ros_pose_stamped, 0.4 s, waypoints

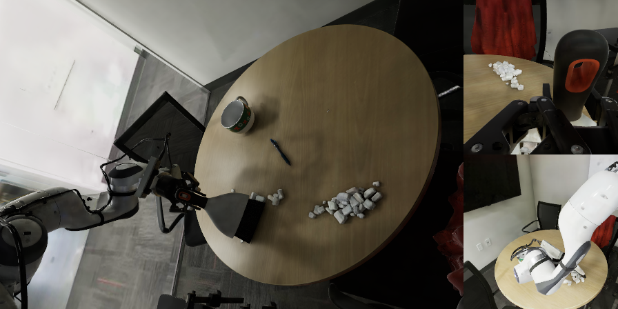R 483 71 195, -34 -91 -25, -94 35 -1, 39. Camera 282 -629 757, 38 67 -64, 12 -72 -68
pose: {position: {x: 0.4827, y: 0.0713, z: 0.1946}, orientation: {x: 0.447, y: -0.650, z: 0.354, w: 0.502}}
gripper: {position: 0.0392}

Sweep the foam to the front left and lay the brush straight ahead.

pose: {position: {x: 0.4996, y: 0.1760, z: 0.1943}, orientation: {x: 0.505, y: -0.614, z: 0.388, w: 0.466}}
gripper: {position: 0.0000}
